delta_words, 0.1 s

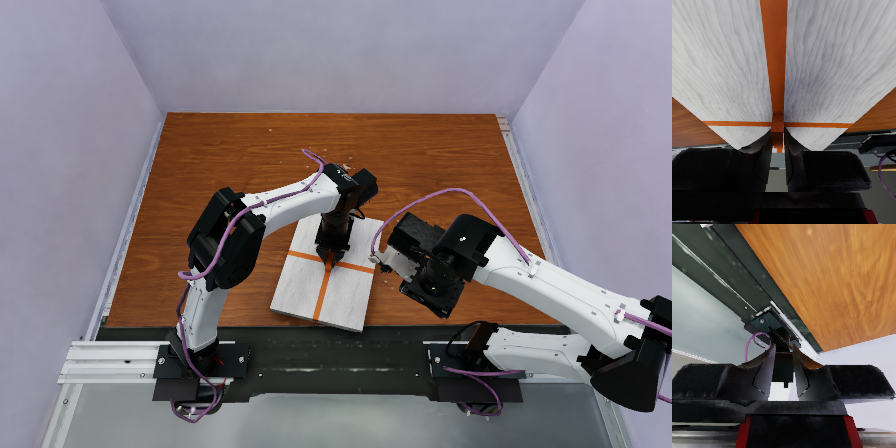R 219 693 203, 1 100 -1, 53 0 84, 26. L -1 790 344, -2 100 -6, 97 0 -23, 14. Camera 844, 1 87 49, 100 -2 0

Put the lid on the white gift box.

R right 0 tipaway 0 close 1 L left 6 up 2 away 27 tipaway 3 close 14
